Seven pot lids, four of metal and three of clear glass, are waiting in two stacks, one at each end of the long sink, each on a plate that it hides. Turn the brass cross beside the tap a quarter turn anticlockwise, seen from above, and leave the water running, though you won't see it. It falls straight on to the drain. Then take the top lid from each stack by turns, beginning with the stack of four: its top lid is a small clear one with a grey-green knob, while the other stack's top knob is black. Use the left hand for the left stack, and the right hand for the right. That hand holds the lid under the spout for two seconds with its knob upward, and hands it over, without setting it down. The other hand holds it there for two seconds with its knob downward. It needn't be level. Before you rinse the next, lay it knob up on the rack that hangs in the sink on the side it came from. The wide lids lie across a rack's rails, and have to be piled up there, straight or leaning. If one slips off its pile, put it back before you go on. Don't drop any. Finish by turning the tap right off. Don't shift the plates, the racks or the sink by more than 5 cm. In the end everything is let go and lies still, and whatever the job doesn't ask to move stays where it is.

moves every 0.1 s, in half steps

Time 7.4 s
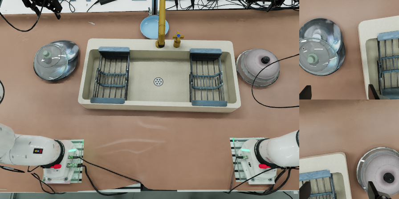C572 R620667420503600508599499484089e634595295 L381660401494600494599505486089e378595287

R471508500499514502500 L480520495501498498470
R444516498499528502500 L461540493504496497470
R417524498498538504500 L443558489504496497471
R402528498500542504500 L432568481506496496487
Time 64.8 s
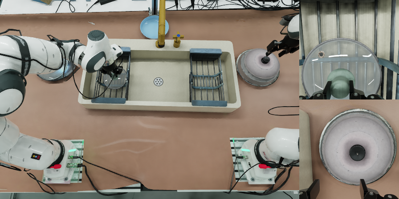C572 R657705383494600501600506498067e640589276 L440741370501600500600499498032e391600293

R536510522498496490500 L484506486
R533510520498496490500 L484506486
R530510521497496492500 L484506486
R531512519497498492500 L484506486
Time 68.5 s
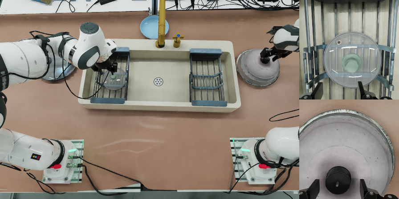C572 R665729391501600500600499499067e646595295 L435723364495600500600505500059e387593278

R497512507 L527450495500504491500
R498510504 L529450496500504491500
R501508503 L529452496500504491500
R502502501 L529452498500504491500
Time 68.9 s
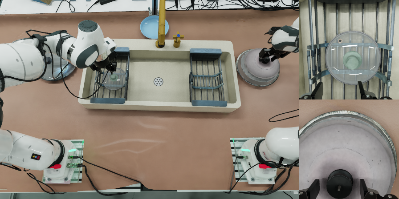C572 R664731391501600500600499499067e646596296 L435720364495600500600505501059e386592275

L529452498500504491500
L529454498500504491500
L531454499500504491500
L531460499501504489500
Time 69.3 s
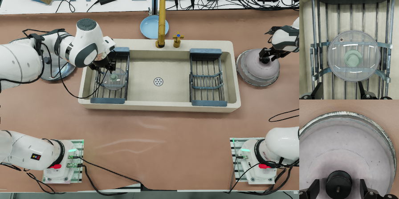C572 R664731392501600500600499499067e646596296 L434717363495600500600505501059e386592273

L532464502501504489500
L532470502498504490500
L530474501498506490500
L530476501498506490500
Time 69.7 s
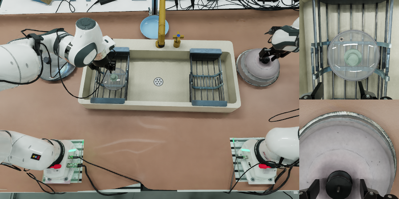C572 R664731392501600500600499499067e646596296 L435716363495600500600505501059e386591272

L531474504500504491500
L526476506501504494500
L520480505
L509490504
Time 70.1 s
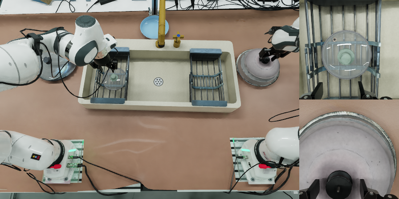C572 R664731392501600500600499499067e646596296 L438713363499600500600501499059e386591271

hold
L496504503
L495506502
L496506503
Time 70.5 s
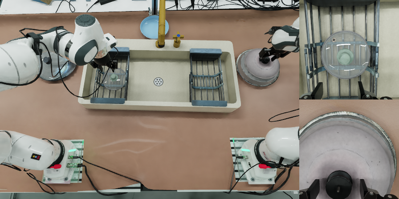C572 R664731392501600500600499499067e646596296 L438712363499600500600501498059e386591271

L497504501
L500504500
L501504498
L503504499
L500504500
L500504500
L500504500
L500504500
hold
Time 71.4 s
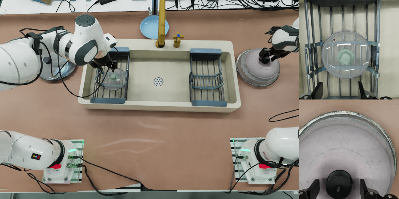C572 R664730392501600500600499499067e646596296 L438713363499600500600501498059e386591271

hold
hold
hold
hold
R501502498500500500460
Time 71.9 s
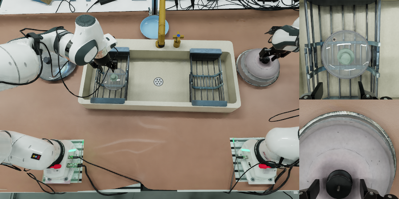C572 R664730392501600500600499499067e646596296 L438713363499600499600501498059e386591271

R501502498500500500460
R501502498500500500460
R500502500500500500460
R500502500500500500464
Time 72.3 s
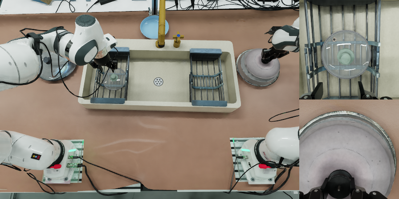C572 R664730391501600500600499499037e646596296 L438713363499600499600501498059e386591271

R500502500500500500464
R500502500500500500464
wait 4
R500484500
R500466500
R500436500
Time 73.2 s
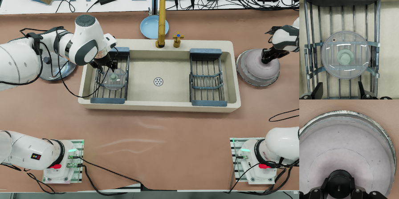C572 R664729391501600499600499499037e646595295 L438713363499600500600501498059e386591271

R499410502
R496392503
R491386505
R477390502
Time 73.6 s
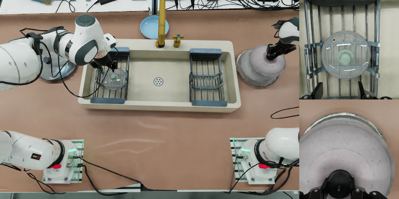C572 R664717390502600499600498499037e644592288 L438713363499600500600501498059e386591271

R462398500503500504490
R442414497502502505490
R426426494501502507490
R409440490502504510490
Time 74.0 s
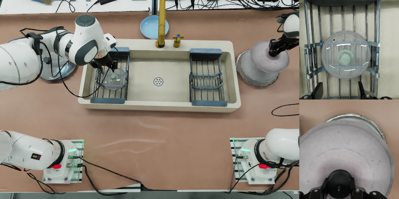C572 R658705388502600499600498500037e641590280 L438713363499600500600501498059e386591271

R402452487501504512490
R398462483503504512490
R398466478503504512490
R399468475503504512490
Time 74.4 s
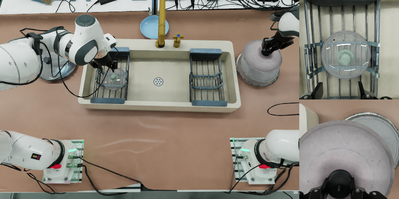C572 R645700385498600499600502500037e638589275 L438713363499600500600501498059e386591271

R398468472501504512490
R398466472502504510490 L514486502500498487484
R399464475502504510490 L531472504499498473484
R398464476504502511490 L544458505498500462485
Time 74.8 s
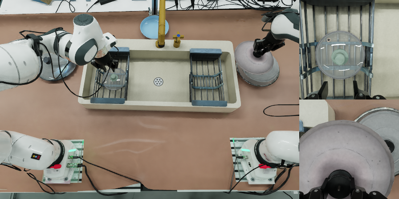C572 R631697381495600499600505500037e636588269 L442712363506600499600494500043e386591271

R398464476503502512490 L541448506501502456500
R399464475503504512490 L539442505501504456500
R397464474503504512490 L538440505502504454500
R397464474501504512490 L539442501502502454500
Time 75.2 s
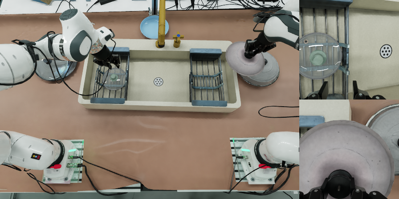C572 R618694377492600499600508500037e634588264 L450705365529596498596471501043e384591269

R397464474501504512490 L539442501503502455500
R397464474501504512490 L540444499503502457500
R399464475503504512490 L543444498503502457500
R399464475503504512490 L545444495502504454500
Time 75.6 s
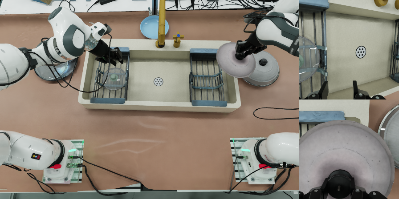C572 R604691373489599499599511500037e633588261 L457697367550587499587450501043e383590267

R397464474503504512490 L547444494502504454500
R397464474501502512490 L548442492500504453500
R397466475501502512490 L549440490500504453500
R396468477500502513490 L551438491500504453500
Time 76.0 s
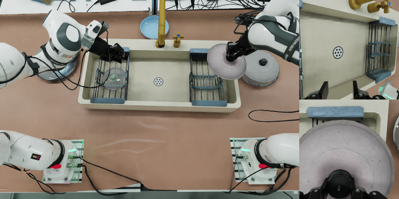C572 R591688368486599499599514500037e633588258 L464690367568573499573432502043e383590267

R393468483501504516490 L552438493502504454500
R391472488501504516490 L553438496503504453500
R389472496501504516490 L553438496503504453500
R385476505502504519490 L554442499503504453500
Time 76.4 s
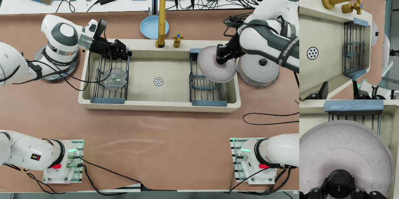C572 R578687364482598499598518500037e632588256 L472682367583556500556417502043e382590268

R381480512504504520490 L553446501503504453500
R379486518503504521490 L554448503501504452500
R376494523501504521490 L555450506501504452500
R373498526499502522490 L539464507501504465500
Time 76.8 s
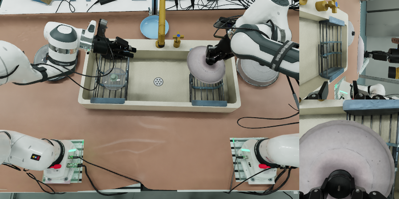C572 R565686362476597501597524500037e631588257 L479675367593536499536407503043e382591270

R372502528498502523490 L525478507503504479500
R371502530498502523490 L515484509503504488500
R371502530498504523490 L513482510504502491500
R369500529498504523490 L511482510504502491500
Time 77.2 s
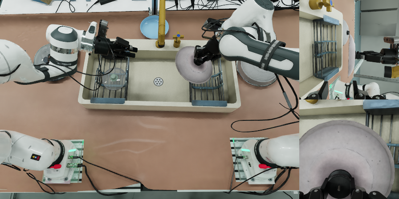C572 R551688363469595501595531501037e630588263 L480674367595532499532405502043e383591272

R367498528498504523490 L511484510503502493500
R368496526498504523490 L509488509503502495500
R368496526495504524490 L507494508
R397494526495504520490 L505498504
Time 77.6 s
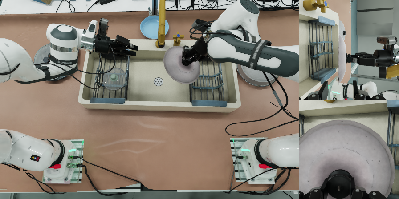C572 R537689363463593501593537501037e627589270 L481672368596529498529404501043e383591273

R401494526495504520490
R408494527498504519490
R408492525498504519490
R422492521497504516490
